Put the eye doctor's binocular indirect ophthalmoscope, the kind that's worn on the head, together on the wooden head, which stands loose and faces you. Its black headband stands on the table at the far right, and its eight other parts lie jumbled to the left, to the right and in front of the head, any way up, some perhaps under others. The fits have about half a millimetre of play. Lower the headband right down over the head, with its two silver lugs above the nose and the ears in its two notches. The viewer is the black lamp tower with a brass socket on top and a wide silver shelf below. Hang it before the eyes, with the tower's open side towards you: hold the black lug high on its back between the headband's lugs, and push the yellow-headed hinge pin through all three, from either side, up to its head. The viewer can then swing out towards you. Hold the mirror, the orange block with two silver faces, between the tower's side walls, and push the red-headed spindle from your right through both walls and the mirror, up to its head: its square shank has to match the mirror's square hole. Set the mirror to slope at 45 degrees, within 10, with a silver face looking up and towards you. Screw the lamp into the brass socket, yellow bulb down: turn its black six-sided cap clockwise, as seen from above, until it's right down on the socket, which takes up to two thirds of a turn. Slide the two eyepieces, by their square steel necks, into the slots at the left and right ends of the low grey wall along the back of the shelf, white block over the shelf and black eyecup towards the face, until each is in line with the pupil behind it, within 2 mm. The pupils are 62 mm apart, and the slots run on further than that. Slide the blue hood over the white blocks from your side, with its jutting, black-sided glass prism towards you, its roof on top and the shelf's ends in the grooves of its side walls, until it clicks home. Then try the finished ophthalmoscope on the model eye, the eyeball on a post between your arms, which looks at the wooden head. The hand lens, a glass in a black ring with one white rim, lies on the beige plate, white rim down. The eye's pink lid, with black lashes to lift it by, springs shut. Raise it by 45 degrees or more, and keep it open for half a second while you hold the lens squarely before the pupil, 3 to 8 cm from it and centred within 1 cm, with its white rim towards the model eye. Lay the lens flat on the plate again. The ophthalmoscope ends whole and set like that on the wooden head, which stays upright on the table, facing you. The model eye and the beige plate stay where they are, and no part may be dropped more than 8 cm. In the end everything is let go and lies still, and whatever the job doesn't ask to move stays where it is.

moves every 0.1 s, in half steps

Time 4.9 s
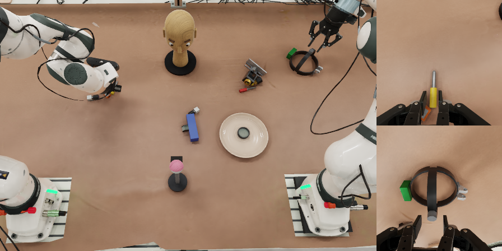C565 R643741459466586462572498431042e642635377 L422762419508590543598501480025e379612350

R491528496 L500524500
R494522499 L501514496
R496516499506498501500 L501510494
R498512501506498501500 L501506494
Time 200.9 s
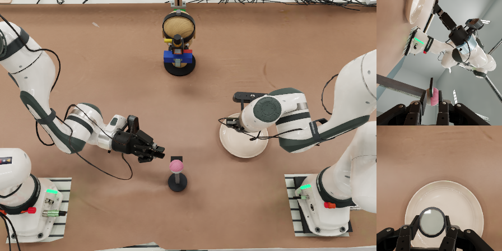C565 R556744367500596527600501497050e629597319 L484724332593483468500413548024e369629368

R401458458424460527490 L510508492
R387456455421456533490e500510553 L510508492
R372450458417452538490e470510557 L508508492
R363442462414450544490e437510549 L508508492
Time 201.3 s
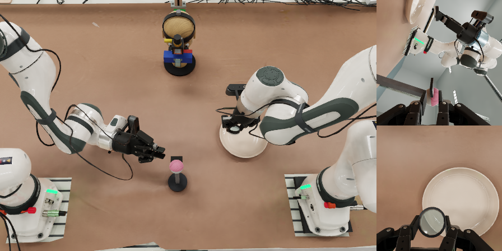C565 R548741362488599497599512510050e632598323 L485724331593483468500412548024e370629368

R355434462410448551490e388510523 L507506496
R344428466410450559490e319516483 L504506499
R334424474413450566490e249534448 L501506504
R322424487420454572490e206556442 L501504506
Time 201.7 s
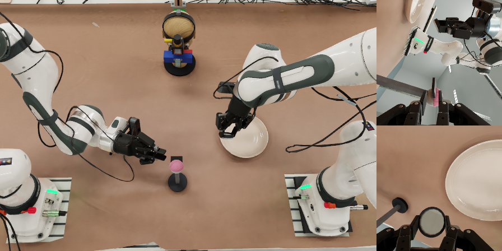C565 R539734352475585454592535516050e625599327 L485725331593482468499412548024e371630369

R313426502429458576490e184582453 L499502506
R310434515439462578490e191606478
R322456516446464574490e218630512
R355486516453470561490e266636542 L499496498
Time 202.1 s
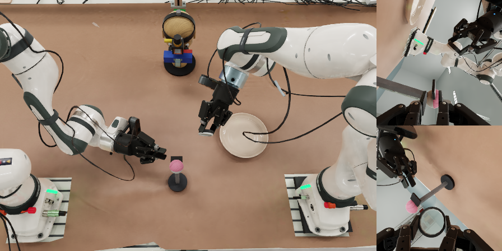C565 R520719348458553426571570510050e599604324 L486726331593482469499412548024e370631369

R387512511461476546490 L499496498
R410526500473484529490 L499496498
R419518487481488520490 L499496498
R425514477489492510490 L499496498
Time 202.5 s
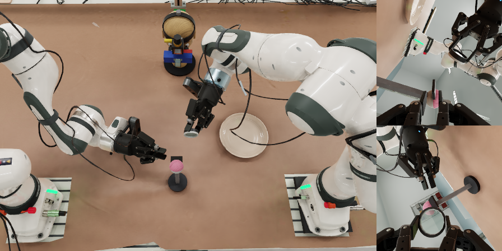C565 R506718346457526414551586500050e579619331 L486726331593482469499412548024e370631369

R430512467495494505490 L499496498
R439516469 L499496498
R447522473 L499496498
R456528479501500494490 L499496498
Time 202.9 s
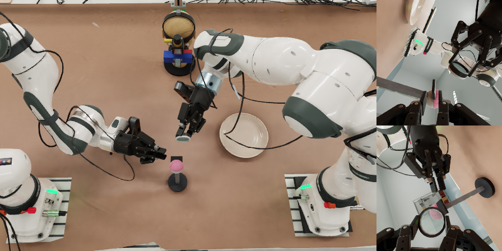C565 R499716341458522412547588499050e577620331 L486726331593482469499412548024e370631369

R460532487504502493490 L499496498
R466534494504502491490 L499496498
R469536499504502491490 L499496498
R473536502504504491490 L499498498
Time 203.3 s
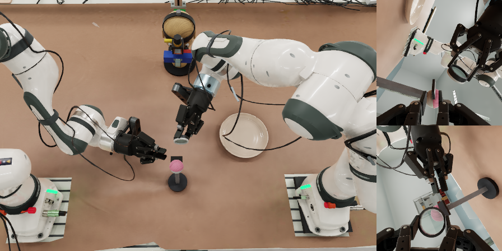C565 R498715340459521412547588499050e577620330 L486725331593482469499412548024e371631369

R473536502504504491490
R475536502504504491490
R475536502504502491490
R479532501502502490490
R485526501502500492490
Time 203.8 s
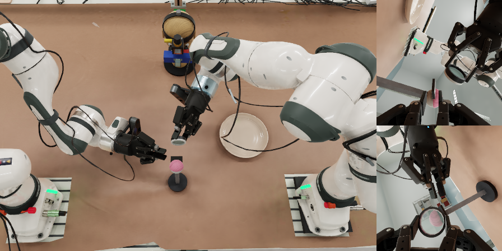C565 R496718339458523412549587499050e575621329 L486725331593482469499412548024e371631369

R491518502
R497508505
R501498506
R503492505
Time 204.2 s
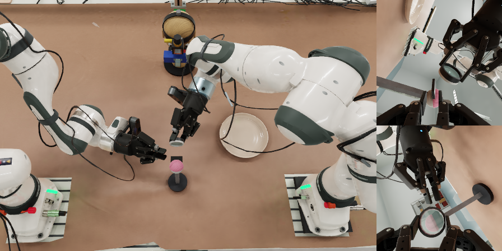C565 R494721340458525413551586501050e573623329 L486725331593482469499412547024e371631369

R503490503
R504490499
R503490495
R504492493
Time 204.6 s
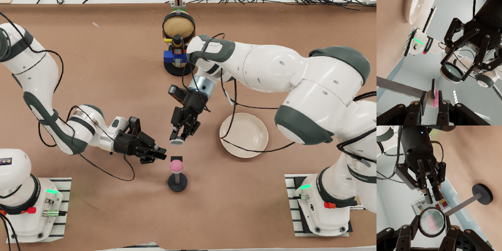C565 R495721341458525413551586501050e573623329 L486725331593482468499412547024e371631369

R503492495
R503494497
R502494499
R502496499
R502496499
R502496499
R502496499
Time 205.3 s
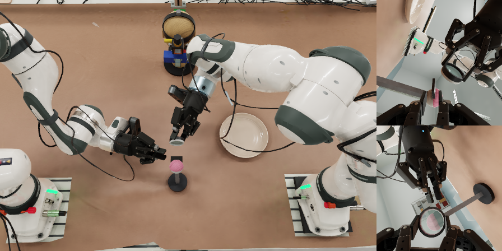C565 R494720340458525412551586500050e573623329 L485725331593482468499412547024e371631369

R502498499
hold
R504500499
hold
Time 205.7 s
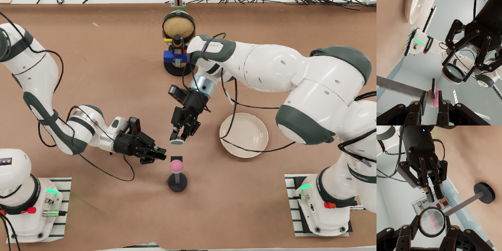C565 R495720340458524412551586500050e574623329 L485725331593482468499412547024e371631369

hold
hold
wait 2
R498504500 L513496497
R498504501500502500490 L528494492
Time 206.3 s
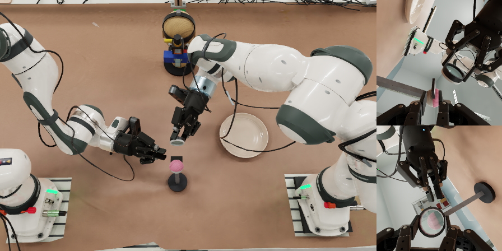C565 R495719340458524412551586500050e574623329 L486725331593482468499412548024e371631369

R498504501 L540492487
R498504501 L553492486500502500500
R498502501 L552494489
R496502501 L548500497
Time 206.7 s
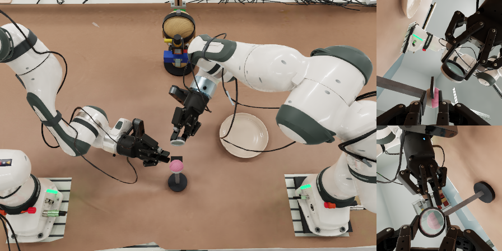C565 R495720340458524412551586499050e574623329 L489723328592481466499412548024e373631369

R496502501 L538504505
R496502501 L529508509
R496502501 L523502516509496504500
L523494518518494504500
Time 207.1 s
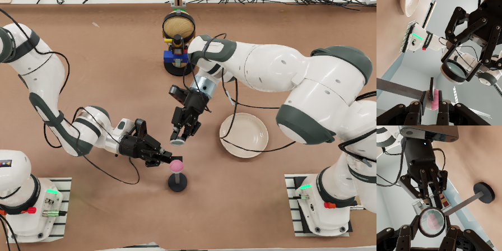C565 R495720340458524413551586499050e574623329 L491722327592481465499412547024e375630368

L522484520534494504500
L518476521547494503500
L512476517555496502500
L505478513557494503500
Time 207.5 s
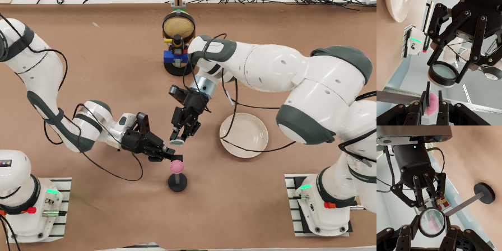C565 R495720340457524413551586499050e574623329 L493719329592487462499404530024e376622361

L500482508559494503500
L499484506559492503500
L499486504559494501500
L499486504559494501500
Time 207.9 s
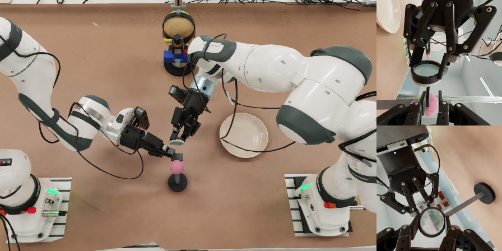C565 R495720340457524413551586499050e574623329 L494716328592498461499400503024e378611348

L499486504559494501500e525428366
L499486504559494501500
L499486504559494501500
L500484502557494501500
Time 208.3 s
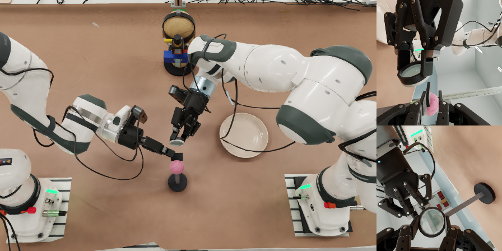C565 R495720340457524413551586499050e574623329 L493714327592508462499403477024e382602330

L500484502549496499500
L499484504542496497500
L501488506531496497500
L504488507522496495500
